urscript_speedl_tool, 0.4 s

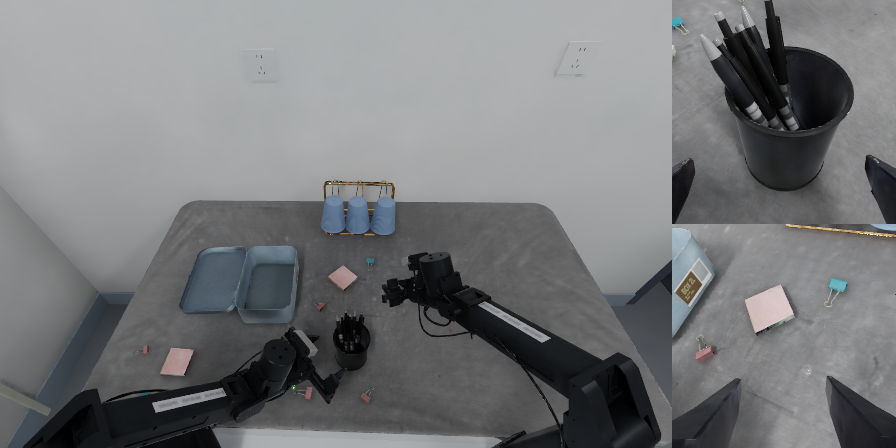R 130 703 482, -47 64 61, 88 26 40, 49. L -31 766 336, 68 49 55, 64 -3 -77, 99. Camera 854, -1 71 71, 100 2 0

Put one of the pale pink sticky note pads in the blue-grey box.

speedl(in_tool([0.105, 0.209, 0.136, -0.66, -0.39, 0.45]), a=5) # right
rq_move(127) # right
speedl(in_tool([-0.049, -0.085, -0.110, 0.45, -0.80, -0.53]), a=5) # left
rq_move(14) # left
